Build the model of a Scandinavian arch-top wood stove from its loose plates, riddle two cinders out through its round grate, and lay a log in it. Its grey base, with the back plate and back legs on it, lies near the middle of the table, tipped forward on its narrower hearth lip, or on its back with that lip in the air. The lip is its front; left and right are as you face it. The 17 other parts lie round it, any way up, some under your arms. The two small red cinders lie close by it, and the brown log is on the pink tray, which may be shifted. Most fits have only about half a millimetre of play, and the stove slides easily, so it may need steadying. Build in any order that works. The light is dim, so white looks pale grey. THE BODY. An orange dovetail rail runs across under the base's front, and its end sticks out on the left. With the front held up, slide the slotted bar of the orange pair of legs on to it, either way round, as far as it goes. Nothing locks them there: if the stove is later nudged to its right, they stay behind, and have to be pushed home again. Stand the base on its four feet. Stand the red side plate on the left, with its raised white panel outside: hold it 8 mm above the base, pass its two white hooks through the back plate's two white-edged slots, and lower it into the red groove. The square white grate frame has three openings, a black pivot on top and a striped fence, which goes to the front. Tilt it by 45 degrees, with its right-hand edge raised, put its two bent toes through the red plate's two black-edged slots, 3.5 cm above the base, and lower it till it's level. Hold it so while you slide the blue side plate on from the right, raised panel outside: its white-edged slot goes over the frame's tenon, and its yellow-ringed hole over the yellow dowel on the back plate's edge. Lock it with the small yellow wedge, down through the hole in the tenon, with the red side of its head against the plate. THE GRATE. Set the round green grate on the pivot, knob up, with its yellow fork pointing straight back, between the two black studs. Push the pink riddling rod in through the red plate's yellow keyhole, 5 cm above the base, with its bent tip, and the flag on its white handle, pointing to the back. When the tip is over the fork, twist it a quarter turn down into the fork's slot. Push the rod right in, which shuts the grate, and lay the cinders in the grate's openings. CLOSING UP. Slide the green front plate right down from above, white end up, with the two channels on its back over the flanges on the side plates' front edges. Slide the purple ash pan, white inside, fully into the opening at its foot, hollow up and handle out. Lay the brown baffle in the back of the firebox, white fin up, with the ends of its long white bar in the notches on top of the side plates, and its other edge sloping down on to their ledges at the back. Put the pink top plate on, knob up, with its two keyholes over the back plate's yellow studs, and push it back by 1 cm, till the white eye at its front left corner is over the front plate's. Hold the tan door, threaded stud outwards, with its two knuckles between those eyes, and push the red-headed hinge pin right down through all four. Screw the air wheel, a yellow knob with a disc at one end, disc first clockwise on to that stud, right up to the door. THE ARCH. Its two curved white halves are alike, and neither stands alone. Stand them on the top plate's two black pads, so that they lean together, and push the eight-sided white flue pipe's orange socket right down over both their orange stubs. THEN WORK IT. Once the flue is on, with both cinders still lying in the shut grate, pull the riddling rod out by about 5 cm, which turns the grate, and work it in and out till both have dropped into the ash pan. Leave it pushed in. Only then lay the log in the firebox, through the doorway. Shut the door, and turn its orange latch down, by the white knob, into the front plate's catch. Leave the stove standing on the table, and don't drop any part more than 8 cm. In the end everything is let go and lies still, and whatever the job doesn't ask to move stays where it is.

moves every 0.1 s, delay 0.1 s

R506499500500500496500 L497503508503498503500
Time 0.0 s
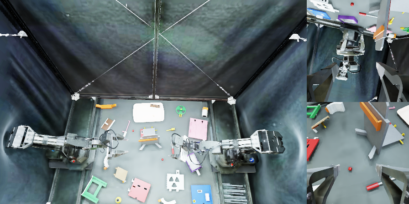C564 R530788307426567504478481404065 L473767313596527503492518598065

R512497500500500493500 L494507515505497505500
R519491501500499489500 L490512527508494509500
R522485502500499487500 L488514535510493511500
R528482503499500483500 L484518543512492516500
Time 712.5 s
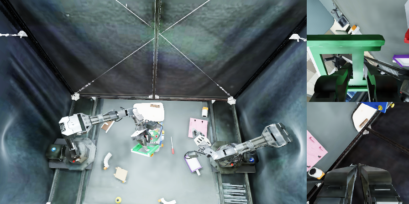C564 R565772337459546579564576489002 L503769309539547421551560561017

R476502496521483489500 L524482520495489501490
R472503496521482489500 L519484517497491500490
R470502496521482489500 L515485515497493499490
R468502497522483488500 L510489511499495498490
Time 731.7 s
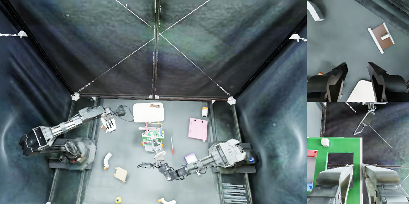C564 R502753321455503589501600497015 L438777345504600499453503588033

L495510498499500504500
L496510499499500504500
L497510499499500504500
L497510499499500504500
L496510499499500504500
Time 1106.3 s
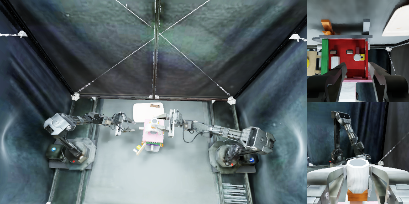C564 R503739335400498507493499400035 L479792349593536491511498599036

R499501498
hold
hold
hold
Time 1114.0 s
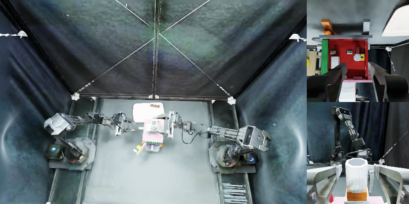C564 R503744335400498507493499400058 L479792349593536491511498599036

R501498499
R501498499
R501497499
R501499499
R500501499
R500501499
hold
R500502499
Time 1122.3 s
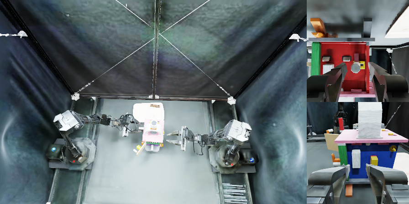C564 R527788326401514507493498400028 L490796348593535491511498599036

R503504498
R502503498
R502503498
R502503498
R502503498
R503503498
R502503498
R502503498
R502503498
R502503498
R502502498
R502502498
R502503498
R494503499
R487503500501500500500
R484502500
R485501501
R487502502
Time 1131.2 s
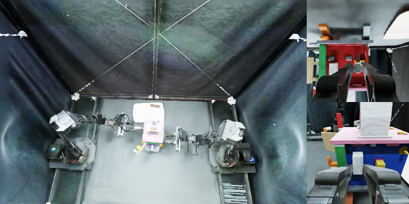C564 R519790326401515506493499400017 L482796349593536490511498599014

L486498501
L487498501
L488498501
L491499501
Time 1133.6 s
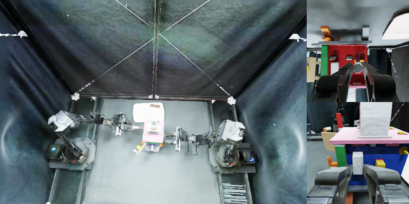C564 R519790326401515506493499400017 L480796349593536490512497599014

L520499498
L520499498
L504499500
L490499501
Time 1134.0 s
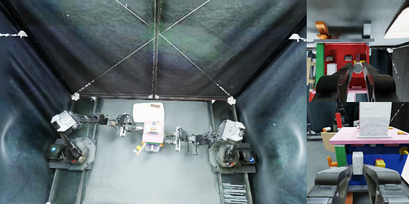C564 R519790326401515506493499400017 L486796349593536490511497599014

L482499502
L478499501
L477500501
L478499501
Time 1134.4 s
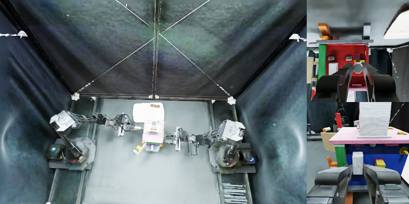C564 R519790326401515506493499400017 L481796349593535490511498599014

L484499500
L490500499
L502500499
L511499499
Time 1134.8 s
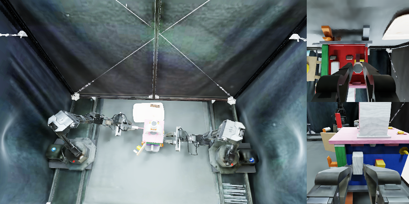C564 R519790326401515506493499400017 L479796349593535490511498599014

L516499499
L519499499
L519499499
L519499499
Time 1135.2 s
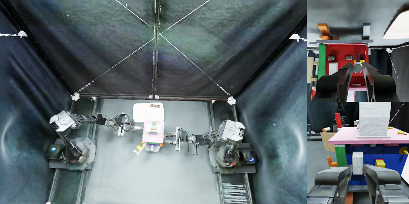C564 R519790326401515506493499400017 L484796349593536490511498599014

L504499500
L489499501
L481500502
L478499502
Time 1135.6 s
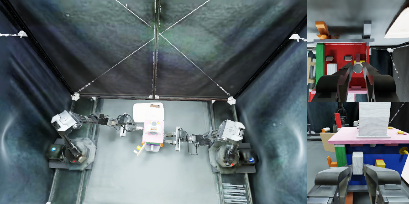C564 R519790326401515506493499400017 L485796349593536490512497599014

L478499501
L477499501
L484500500
L490500500
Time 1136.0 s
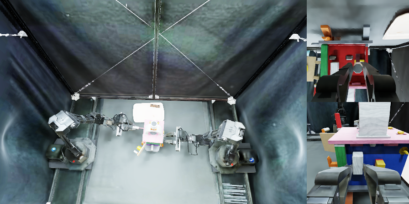C564 R519790326401515506493499400017 L479796349593535490511498599014

L504499499
L513499498
L520499499
L522499499
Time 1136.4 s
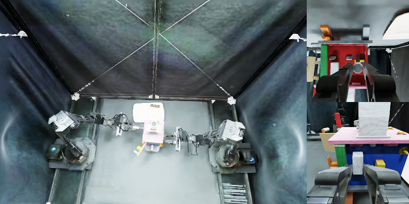C564 R519790326401515506493499400017 L481796349593536490511498599014

L515499499
L512500499
L512499499
L513498499
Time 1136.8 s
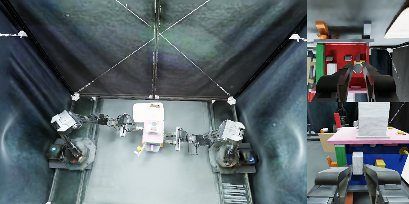C564 R519790326401515506493499400017 L486796349593536491511497599014

L510499500
L509498500
L509499500
L508499500
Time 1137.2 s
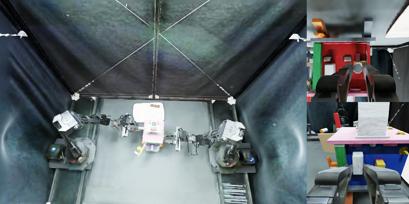C564 R519790326401515506493499400017 L490796348593536491511497599014

L506499500
L504499500
L502499500
L500501499
L500501499
L500501500
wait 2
L501501500499500500520
L500501499499500500520
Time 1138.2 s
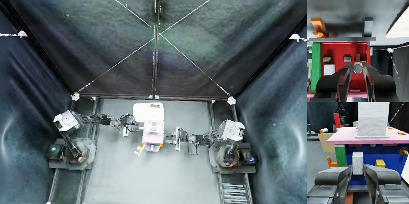C564 R519790326401515506493499400017 L490796348593535490511498599017

L500501499500500500516
hold
hold
hold
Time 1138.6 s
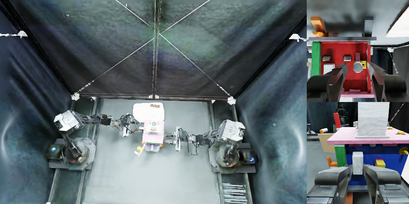C564 R519790326401515506493499400017 L491796348593535490511498599033

hold
L498501500
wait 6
L494499501
L489498501
L482493503
L477489505
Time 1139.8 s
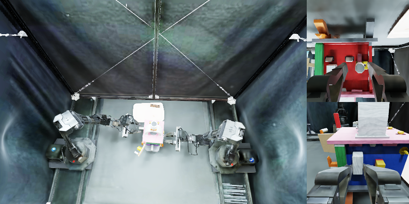C564 R519790326401515506493499400017 L488796348593536489512497599033

L481483494499498498500
L487478482499499496500
L502470462499500493500
L513466447498500491500
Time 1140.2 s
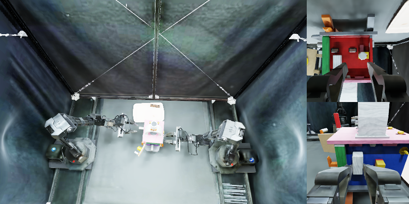C564 R519790326401515506493499400017 L483790345594533491510497599033

L517469446498501492500
L514474454498500493500
L510480467498499495500
L509483474499499495500
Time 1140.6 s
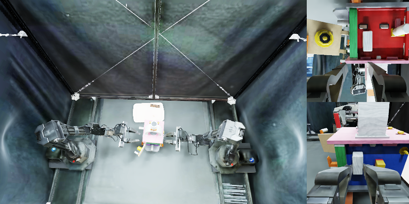C564 R519790326401515506493499400017 L489778326597522490511498599033

L506489479499499497500
L505492485499499498500
L502496491
L501499496
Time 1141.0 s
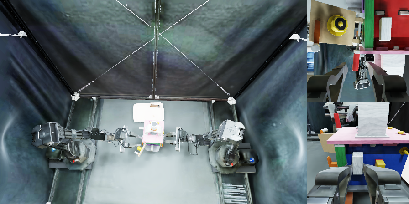C564 R519790326401515506493499400017 L491774320598519490511498599033

L500500499
hold
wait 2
L506501499
L512501500
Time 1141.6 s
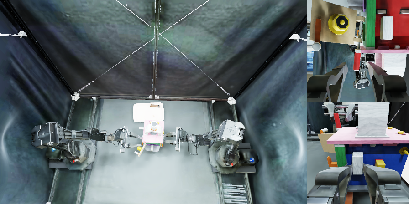C564 R519790326401515506493499400017 L491774320598519491510498599033

L512500500
L514499501
L514500499
L512500499
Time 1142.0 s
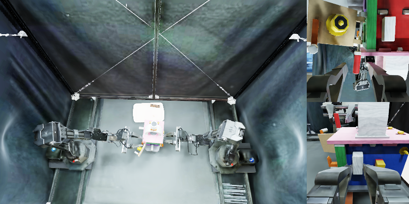C564 R519790326401515506493499400017 L494775320598520491510498599033

L511499499
L511499500
L512500499
L510499500
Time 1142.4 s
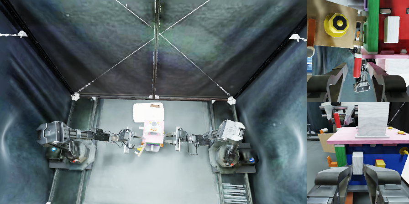C564 R519790326401515506493499400017 L497776320598520491510498599033

L508498500
L505498500
L502499500
L500499499
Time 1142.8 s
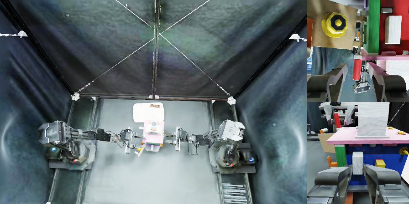C564 R519790326401515506493499400017 L498776320598520491510498599033

hold
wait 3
L502499504
L504499507499500499500
L504499507
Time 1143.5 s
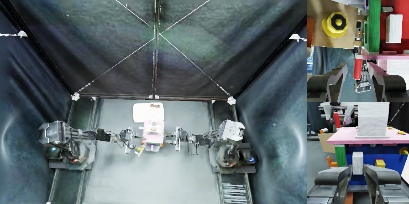C564 R519790326401515506493499400017 L499776319598519490511498599033

L504498510
L503497510
L503497509500499499492
L503497507500499499492
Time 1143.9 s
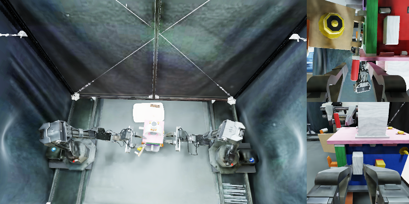C564 R519790326401515506493499400017 L499776321598519489511498599032

L503498504500499499495
L503497505
L503497504
L503498504
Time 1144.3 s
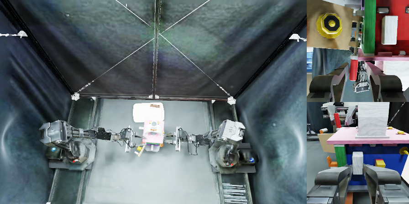C564 R519790326401515506493499400017 L499776321598519490511498599026

L503497504500499499494
L503497504500499499494
L503498504
L503498504
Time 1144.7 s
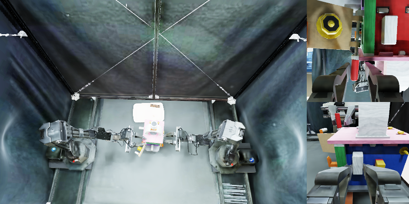C564 R519790326401515506493499400017 L499776321598519490511498599021

L503498504
L503497504
L503497504500499500493
L503498504500499500493
L502498504500499500495
L502497505
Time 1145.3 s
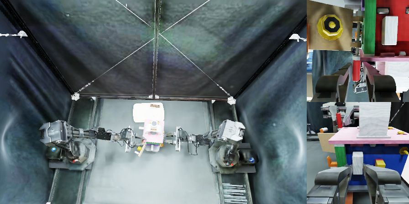C564 R519790326401515506493499400017 L499776321598519490511498599015

L503496505
L502496505
L503496504500499499494
L503497504500499499494
L502496505
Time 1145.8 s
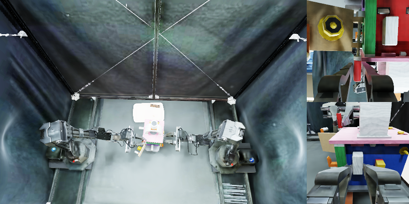C564 R519790326401515506493499400017 L499776321598519489511498599010

L502496506
L503496506
L502496505
L501499505
L500502505
L499504505500499500500
L499503505
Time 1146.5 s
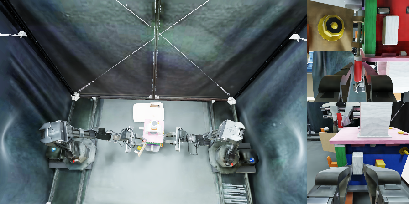C564 R519790326401515506493499400017 L499776321598518489511498599010

L499503504
L499502503
L499500502
hold
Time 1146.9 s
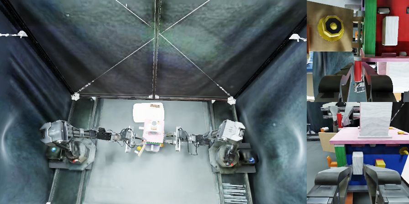C564 R519790326401515506493499400017 L499776321598518489511498599010

hold
L499501502
hold
hold
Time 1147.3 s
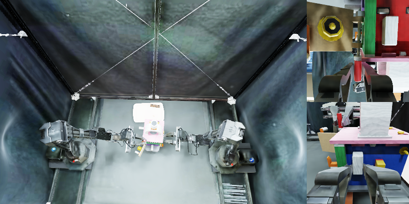C564 R519790326401515506493499400017 L499776321598519490511498599010

L499503503500500500490
L499505505500499501490
L500504505500499501491
L500505506
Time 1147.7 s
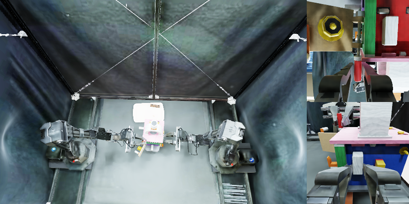C564 R519790326401515506493499400017 L499776321598518490511498599009

L500506506
L500506507
L500506506
L499505505
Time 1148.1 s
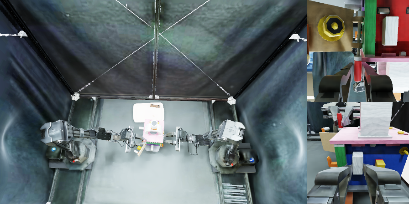C564 R519790326401515506493499400017 L499776321598518489511498599009

L500503504500499501491
L500503503
L499504504
L500503504
L500503504
L500503504
L500503504
L499504504
L499504504
L500503504
L500503504
L500503504
L500503504
L500504504
L499504504
L500503504
L500503503
L501500506
L503497508500499499491
L503497508
L502496508
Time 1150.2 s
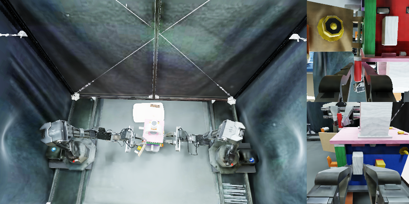C564 R519790326401515506493499400017 L499776321598518489512497599009

L502496509
L503497509
L501498506
L499501505500498501491
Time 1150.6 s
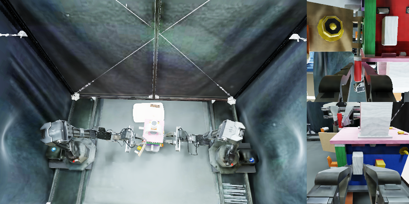C564 R519790326401515506493499400017 L499776321598518489512498599009

L500501504
L500500504
L500500504
L500500503
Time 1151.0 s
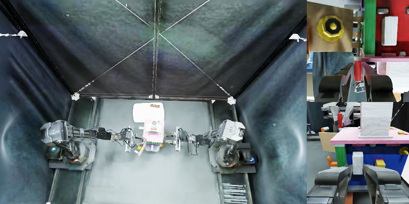C564 R519790326401515506493499400017 L499776322598519489511498599009

L500500503
L500500504
L500500504
L500500504
L500501504
L500500504
L500500504
L500500504
L500500504
L500501504
R500499500500500500514 L500500502
R500499500500500500512 L500500501500500500491
R500500500500500500510
hold
R500498500
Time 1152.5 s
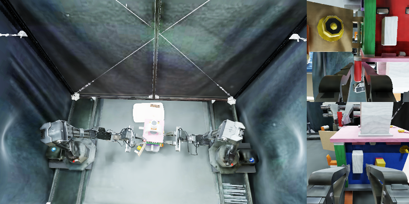C564 R519791326402516507493499400028 L499776322598519489511498599009

R500497500
R500497500
R500497499
R500497499
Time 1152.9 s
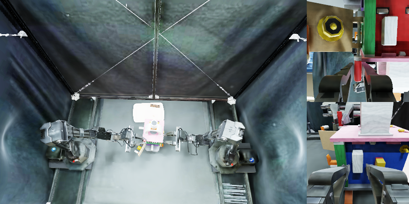C564 R519791326402516507493499400028 L499776322598519489512498599009

R500497499
R500497499
R500497500
R500497500
R500497500
R500497499
R506496499
R511495499
R519492499
R525490499
R522468500
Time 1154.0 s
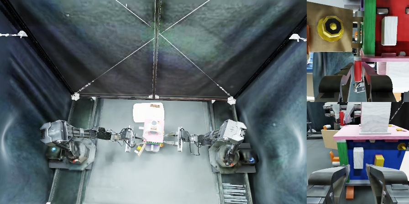C564 R524790325402516506494498400028 L499776322598519489512498599009

R515448499
R508432499
R505426500
R496431497503501500500
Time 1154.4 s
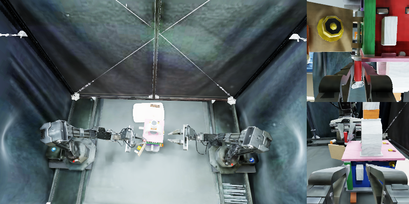C564 R528770324401516505495496400028 L499776322598519489512498599009

R489439495505501500500
R487459492513500496500
R489474492520499493500
R490484494524498491500
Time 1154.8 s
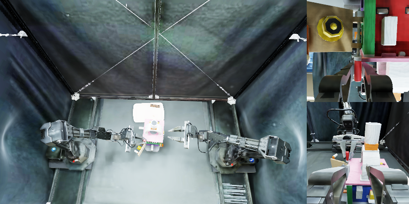C564 R525757322403521509493510401028 L499776322598519489512498599009

R490487494524498490500
R490487494524498489500
R490487493523497489500
R490487492522497489500
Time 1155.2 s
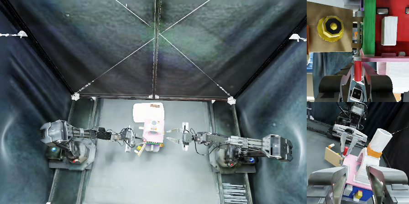C564 R523757321406532513500537407028 L499776322598519489511498599009

R489488492521497488500
R488488492522497488500
R488491492522497487500
R487491492522496486500
